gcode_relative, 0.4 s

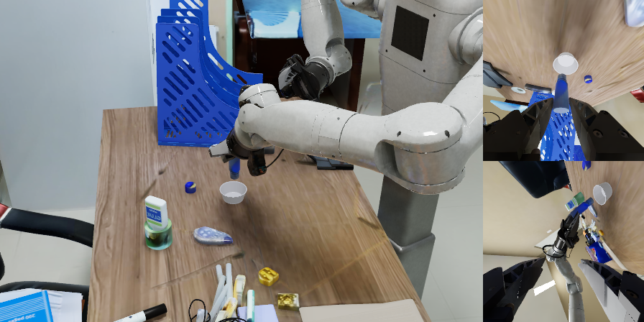R 191 -203 204, 82 56 6, -29 51 -81, 64. L 357 -169 120, -10 -66 -75, 100 -8 -6, 25. Camera 886 844 862, -40 -73 -55, -88 47 0

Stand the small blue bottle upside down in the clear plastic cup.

T1 G91 G1 X0.3 Y-0.1 Z0.3 A0.0 B0.0 C0.0 S64.0
T2 G91 G1 X2.3 Y-0.7 Z-8.9 A4.2 B-2.8 C-0.2 S15.0
